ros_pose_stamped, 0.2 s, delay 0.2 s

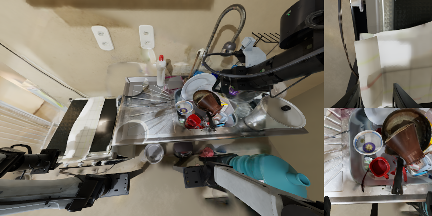R 277 -274 318, 46 1 -89, 0 -100 -1, 98. L 124 532 -48, 10 7 -99, 100 -3 9, 35. Camera 62 -10 550, 52 -7 -85, -8 -100 3
right_pose: {position: {x: 0.2771, y: -0.2736, z: 0.3176}, orientation: {x: -0.971, y: 0.002, z: -0.237, w: 0.006}}
right_gripper: {position: 0.0982}
left_pose: {position: {x: 0.1238, y: 0.5322, z: -0.0479}, orientation: {x: 0.717, y: 0.695, z: 0.059, w: 0.009}}
left_gripper: {position: 0.0346}

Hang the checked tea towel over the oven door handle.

right_pose: {position: {x: 0.2770, y: -0.2736, z: 0.3176}, orientation: {x: -0.971, y: 0.002, z: -0.237, w: 0.006}}
left_pose: {position: {x: 0.1373, y: 0.5100, z: -0.0524}, orientation: {x: 0.701, y: 0.713, z: 0.003, w: 0.011}}
left_gripper: {position: 0.0344}
